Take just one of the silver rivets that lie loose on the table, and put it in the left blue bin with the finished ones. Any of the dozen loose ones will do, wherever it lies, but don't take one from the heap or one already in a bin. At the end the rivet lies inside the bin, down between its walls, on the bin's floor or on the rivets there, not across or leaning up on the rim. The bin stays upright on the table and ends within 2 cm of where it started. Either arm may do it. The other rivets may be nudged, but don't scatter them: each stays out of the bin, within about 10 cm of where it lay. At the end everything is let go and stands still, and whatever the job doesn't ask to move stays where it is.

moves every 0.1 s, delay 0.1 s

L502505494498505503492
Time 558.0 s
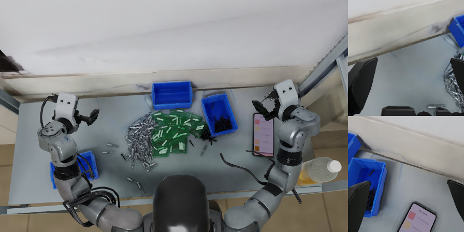C572 R569700333467563570591503541082e574694269 L429704326525563574595498470080e429697261

L505510489496511506492
L510518480492520512487
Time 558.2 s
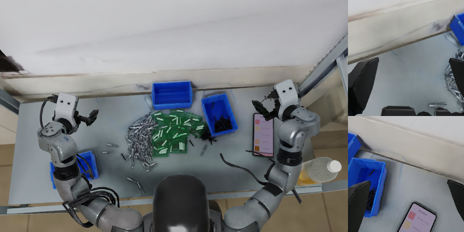C572 R569700333467563570591503541082e574694269 L429706324525565571594500467075e429696260

L514522474490527515490
L515527471488530517486
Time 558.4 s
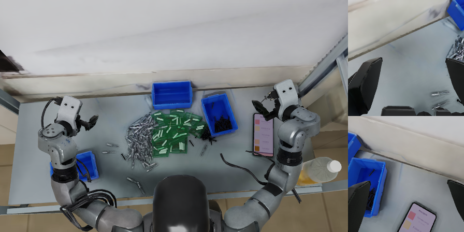C572 R569700333467563570591503541082e574694269 L431711318530575560586506449064e426696255

L516527471489532516490
L515528473489532516487e493489483
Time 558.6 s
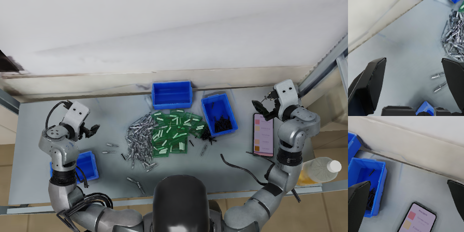C572 R569700333467563570591503541082e574694269 L433715314532580550578508437058e425695253

L514529473489531516491e495486486
L515531474488531516487
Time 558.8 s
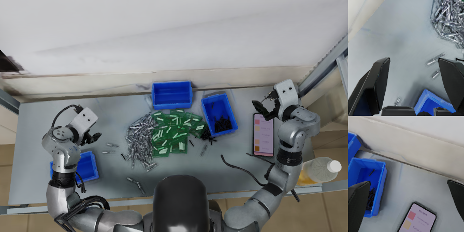C572 R569700333467563570591503541082e574694269 L436722309531588535560510420048e424693250

L514534475487531516490
L510535477488531517486
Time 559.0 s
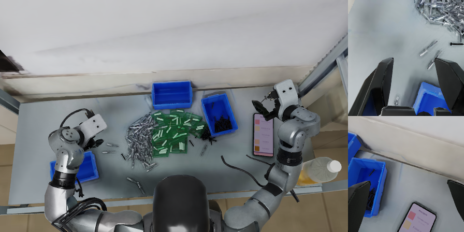C572 R569700333467563570591503541082e574694269 L439728304529593522542508410039e424692249

L505536478488530518491
L503532484490526516495e502500506
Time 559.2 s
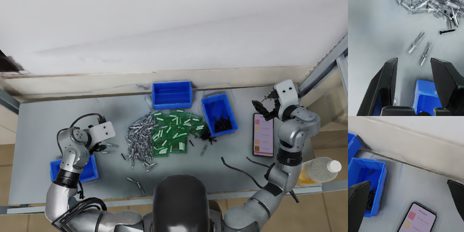C572 R569700333467563570591503541082e574694269 L440733301525596512529505404033e424693250

L501528489492522514500e503499508
L499523492494512508500
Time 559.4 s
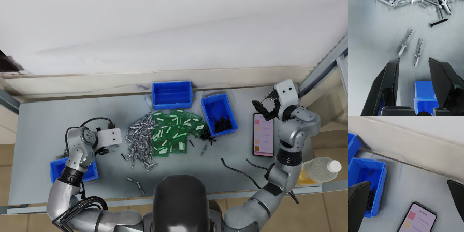C572 R569700333467563570591503541082e574694269 L441737299518598504514502401032e425693251

L499520494496505504500
L499510498
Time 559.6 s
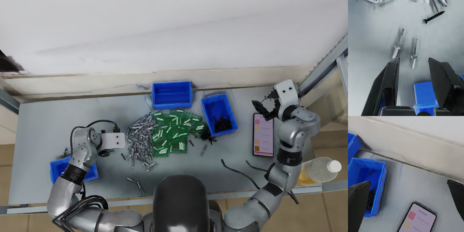C572 R569700333467563570591503541082e574694269 L442741298515599500509499400032e425693252

L498503500
L498500501
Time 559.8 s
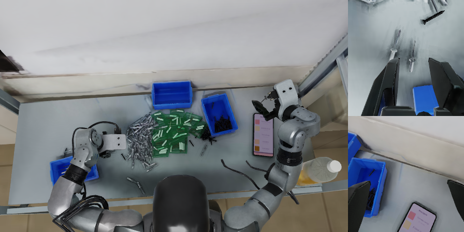C572 R569700333467563570591503541082e574694269 L442742298515599500509498400032e425694252

L498500502
L498500501
L498500501
L499499501
L498499502
L498499502
L498499502
L499499502
L499499502
L499499501
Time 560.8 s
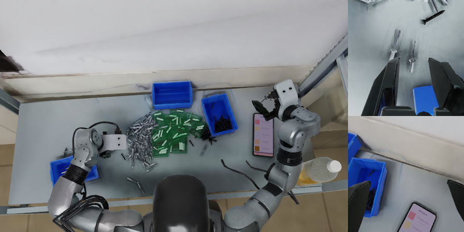C572 R569700333467563570591503541082e574694269 L442742298515599499509498400032e425694252

L495505501501503500492
L491512500501506500492
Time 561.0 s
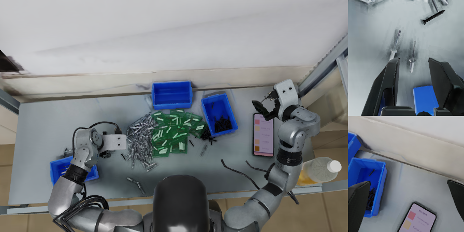C572 R569700333467563570591503541082e574694269 L442743297515599499507498400028e425694252

L491514500501504500495
L494513501
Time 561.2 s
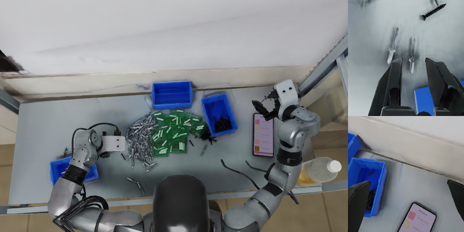C572 R569700333467563570591503541082e574694269 L440746297515599499504498400024e425695251

L497511501
L498509501
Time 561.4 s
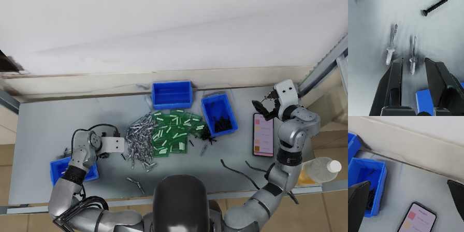C572 R569700333467563570591503541082e574694269 L440748297515599499504499400024e425695251

L498506500e500496501
L498506500e500495501
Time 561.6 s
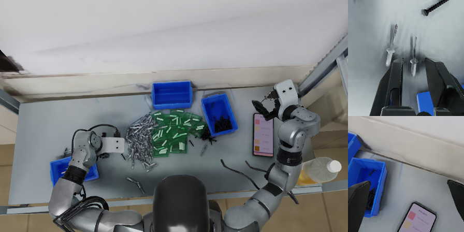C572 R569700333467563570591503541082e574694269 L439748298514599501503501400023e425695252

L499506497499499500478
L500506496498499499478
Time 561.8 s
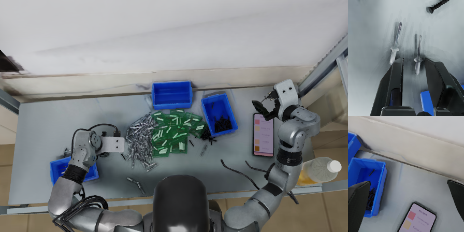C572 R569700333467563570591503541082e574694269 L439748298514599500503500400011e425694252

L500506498499499499490
L501505498499499499494
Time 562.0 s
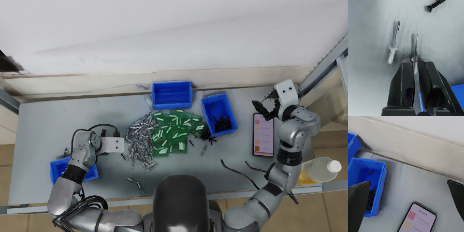C572 R569700333467563570591503541082e574694269 L439748298514599501502500400007e425694252

L501505498499499499494
L501505497499499499494
